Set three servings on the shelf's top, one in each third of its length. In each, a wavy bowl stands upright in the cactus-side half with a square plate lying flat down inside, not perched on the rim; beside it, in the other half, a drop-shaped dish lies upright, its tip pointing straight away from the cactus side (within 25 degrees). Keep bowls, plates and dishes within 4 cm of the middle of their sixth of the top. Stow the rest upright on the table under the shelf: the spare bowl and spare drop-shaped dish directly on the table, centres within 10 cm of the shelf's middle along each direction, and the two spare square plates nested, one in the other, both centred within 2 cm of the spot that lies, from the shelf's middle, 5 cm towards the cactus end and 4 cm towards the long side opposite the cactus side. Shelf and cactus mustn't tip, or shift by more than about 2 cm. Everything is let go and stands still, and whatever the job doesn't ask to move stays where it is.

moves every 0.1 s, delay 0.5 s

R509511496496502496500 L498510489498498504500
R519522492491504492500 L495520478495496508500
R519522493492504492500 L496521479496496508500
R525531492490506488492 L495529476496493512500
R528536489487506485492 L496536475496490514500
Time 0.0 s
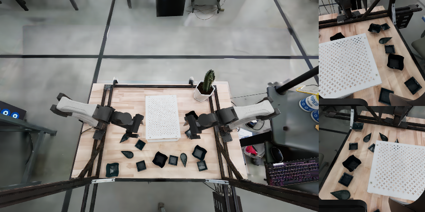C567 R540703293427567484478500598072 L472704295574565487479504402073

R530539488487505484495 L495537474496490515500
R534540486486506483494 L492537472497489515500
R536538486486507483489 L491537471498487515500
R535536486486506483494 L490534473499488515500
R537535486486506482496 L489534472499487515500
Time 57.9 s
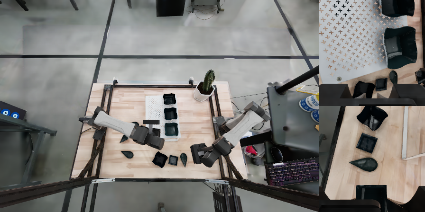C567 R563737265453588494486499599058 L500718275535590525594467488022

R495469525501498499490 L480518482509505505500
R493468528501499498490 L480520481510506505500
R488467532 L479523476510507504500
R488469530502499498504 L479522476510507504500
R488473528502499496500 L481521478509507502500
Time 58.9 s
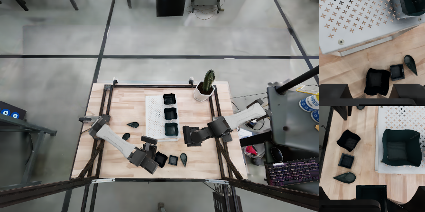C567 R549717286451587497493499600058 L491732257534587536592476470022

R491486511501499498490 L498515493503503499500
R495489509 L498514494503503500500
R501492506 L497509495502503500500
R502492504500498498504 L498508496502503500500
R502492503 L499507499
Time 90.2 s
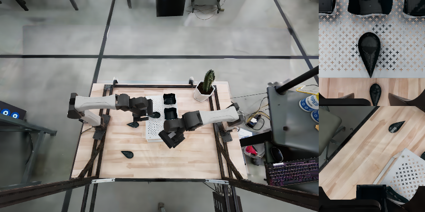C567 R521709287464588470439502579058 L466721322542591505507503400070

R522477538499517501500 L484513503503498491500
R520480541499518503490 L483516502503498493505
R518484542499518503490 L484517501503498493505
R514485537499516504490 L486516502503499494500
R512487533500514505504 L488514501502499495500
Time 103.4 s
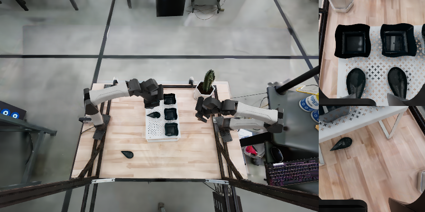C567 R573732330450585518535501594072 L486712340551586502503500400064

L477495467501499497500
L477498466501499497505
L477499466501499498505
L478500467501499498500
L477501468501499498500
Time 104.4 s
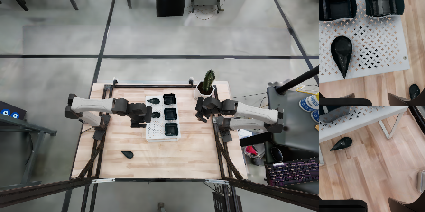C567 R573732330450585518535501594072 L467718309544590493492497400068

L478506471500500497505
L478507470500500497505
L479508471500500497500
L481511471501500497500
L483513472501499498500
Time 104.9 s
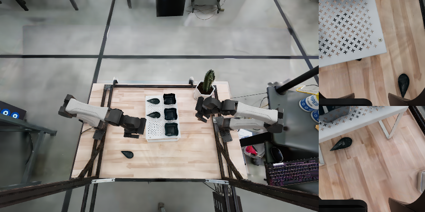C567 R573732330450585518535501594072 L456725296540591490484496401068

L485514471501499498500
L491510478501498498500
L493512476501499498500
L493515473501501499500
L491517470502503499500
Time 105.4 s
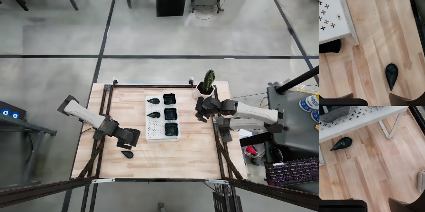C567 R573732330450585518535501594072 L445732283535593487475496403073

L494511479
L500509483501499497500
L503508486500498497500
L503510485501499498500
L501510485
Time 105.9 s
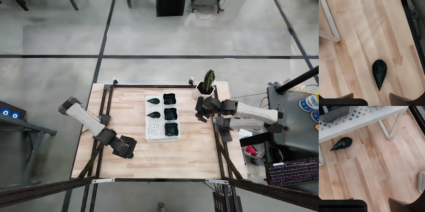C567 R573732330450585518535501594072 L439739272532593485468496405073

L502505490
L504503495500498497500
L506503498500497497500
L505506500501498498500
L505508501501498498500
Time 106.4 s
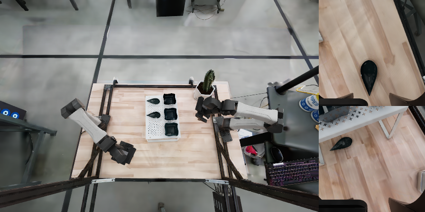C567 R573732330450585518535501594072 L438744265530594485464496407073

L504508501
L504507500501498499500
L505504500
L505501500
L504498501
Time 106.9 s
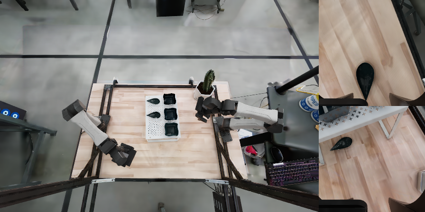C567 R573732330450585518535501594072 L438747262530594484463496407073

L504497501
L503497501
L503497501
L503497501
L503497501
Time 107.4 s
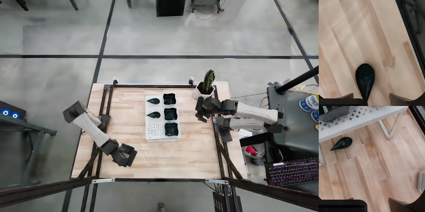C567 R573732330450585518535501594072 L438750262529594485463497407073

L503497501
L503497500
L502497500
L501498499
L501498499
L501498499
L500498499
L501498499
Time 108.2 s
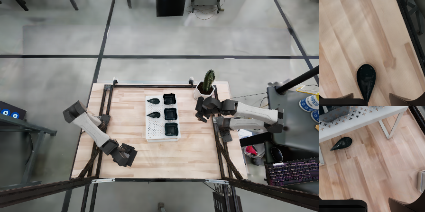C567 R573732330450585518535501594072 L439750263530594486464498407073

L501498499
L500498499
L500498499
L500498499
L506506500500500498500
L513515502501499497500
L515520503502499496500
L513525505504500497500
L505524506505501500500
L500520507505502501500
L498516507504502501500
L496515507504502502500
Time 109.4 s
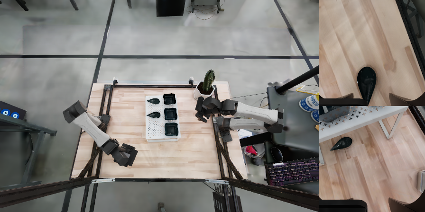C567 R573732330450585518535501594072 L441750262533593485466497406073

L495515508504502502500
L495514507505502503500
L498517505504502502500
L503518501502502501500
L504516499
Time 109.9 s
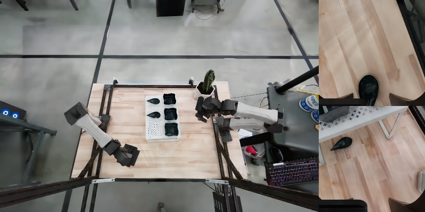C567 R573732330450585518535501594072 L445753262537592486468498405073

L506513498500500499500
L504509497
L503508498500500500500
L501505499500500500480
L500503500500500501480
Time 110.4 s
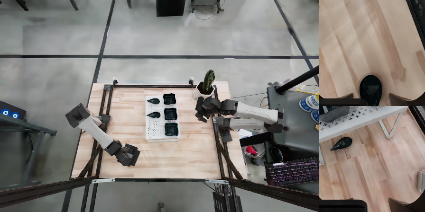C567 R573732330450585518535501594072 L444758263535593489466501406073

L500502500500500501472
L499502500500500501486
L499502500500501501487
L499501499500501501489
L497485501501501501490
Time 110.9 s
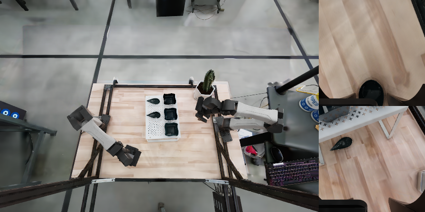C567 R573732330450585518535501594072 L445761263535593489466502406056

L495469503501501502490
L494452506502500502490
L496437507501500502490
L502426511499498500490
L505425517500496501490
L510434525501493503490
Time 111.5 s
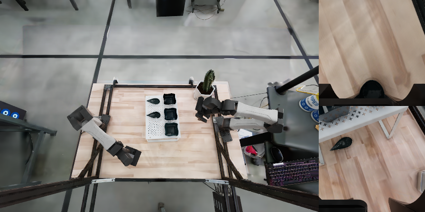C567 R573732330450585518535501594072 L445761263534593490466502406046

L513443529502492505490
L518450533502491505490
L521455534501491505490
L523461534501491505490
L524466535500491506490
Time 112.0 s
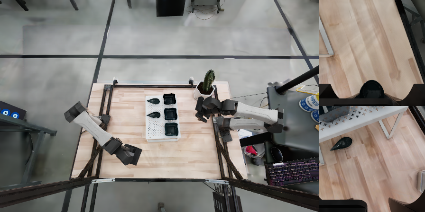C567 R573732330450585518535501594072 L450740265537593490470502405046

L521471532499492505490
L519476529499493504490
L515480524499495504490
L518485522499495503490
L522488521499495502490
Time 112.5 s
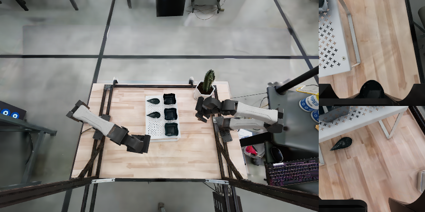C567 R573732330450585518535501594072 L465721277540592497487502401046

L521491520499495502490
L519494516499496502490
L515497511499498502490
L511498508499499501490
L508498505499499501490
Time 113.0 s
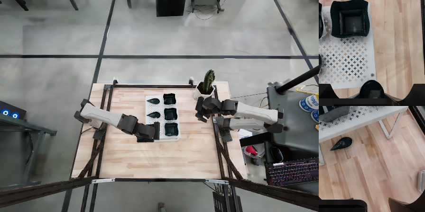C567 R573732330450585518535501594072 L479713289540591503500503400046

L504496502
L505495501
L505495501499500500490
L505496501
L505497501
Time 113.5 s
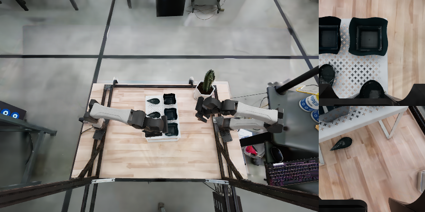C567 R573732330450585518535501594072 L488714296540591506507504400046

L505497501500500500490
L506496501
L505495500
L502494500
L500494500
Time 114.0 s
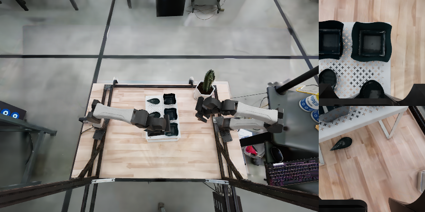C567 R573732330450585518535501594072 L491715297540591507508504400046

L499493500
L499493499
L499494499
L498495499
L497498500
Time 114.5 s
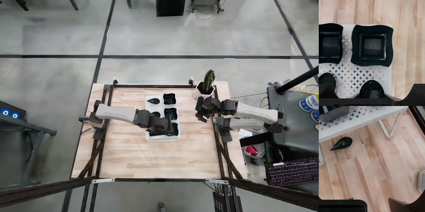C567 R573732330450585518535501594072 L494716298540591507508504400046

L496499500
L497499500
hold
hold
hold
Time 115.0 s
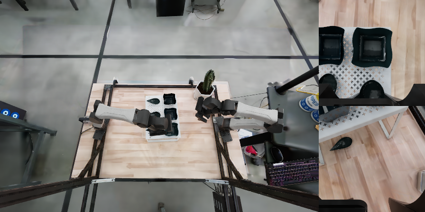C567 R573732330450585518535501594072 L494714298541591507508504400046

hold
L503508500499500501490
L505515501498500502490
L506521501498501503490
L506524501498501504490
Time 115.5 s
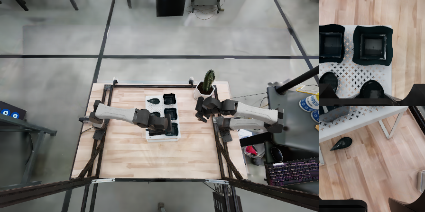C567 R573732330450585518535501594072 L493714298540591507508504400046

L506523499498502503490
L506520498498502502490
L505515498
L505511498
L505510498
L505510498
L504510498
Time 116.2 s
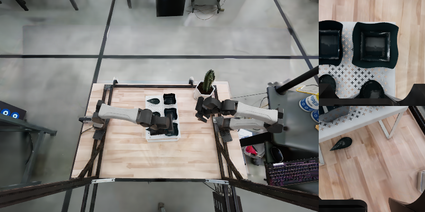C567 R573732330450585518535501594072 L494718299536593506508503400046

L504510498
L503508498499500499520
L504504499499500499520
L503501500500500499516
L502499500
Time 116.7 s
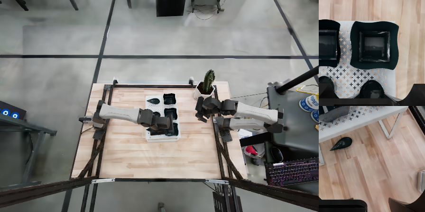C567 R573732330450585518535501594072 L494719299536593505507503400046

L496485501500500501500
L491472501501500503500
L482459503500500497500
L471453506499499491500
L454465511498499486500
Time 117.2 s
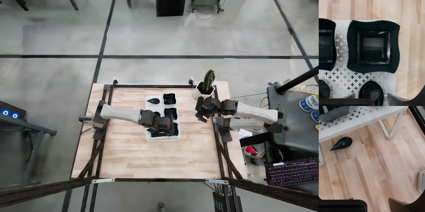C567 R573732330450585518535501594072 L495722299536593504507502400065

L451468514496498479500
L469472510496498478500
L482482508496498476505
L488496506496499475505
L481507508497499478500
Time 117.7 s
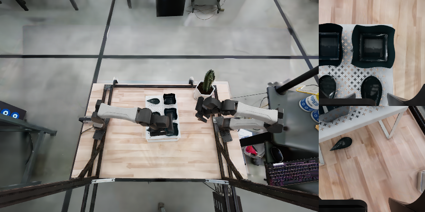C567 R573732330450585518535501594072 L492716299538592504507501400064

L479507509497498477500
L486503508497498473500
L488502507497499474500
L489506506498499477506
L490509506498499480506
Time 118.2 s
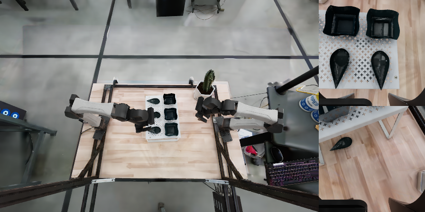C567 R573732330450585518535501594072 L474716304555584502509496401069

L487515505499499482500
L490509504499499485500
L491509503499499487500
L494507503499499487500
L492510503500499489500
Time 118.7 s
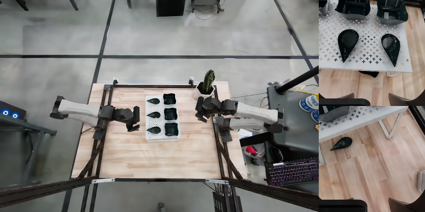C567 R573732330450585518535501594072 L463727308571570501511491401072

L492510502500499491500
L496503501500500493500
L498500501500500493500
L498500501500500494500
L497502501500500495500
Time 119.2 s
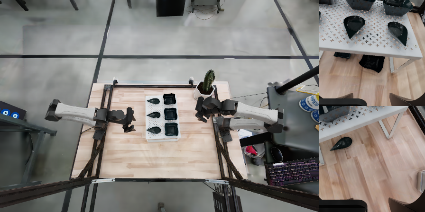C567 R573732330450585518535501594072 L456737310579561502512488401074

L496502501500500496500
L496502501500500496500
L496501501500500496500
L496502500500500496500
L497500500500500497500
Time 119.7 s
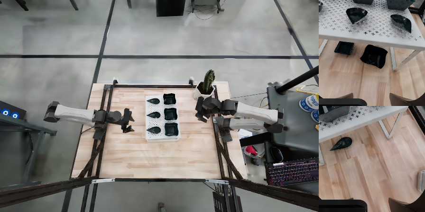C567 R573732330450585518535501594072 L453742311582558502512488401074

L499498500
L500496500
L500496500
L500496500
L500496500
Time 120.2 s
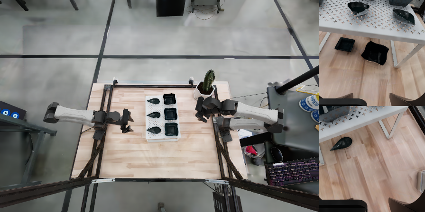C567 R573732330450585518535501594072 L452745311582557502512487401074

L500497500
hold
hold
hold
hold
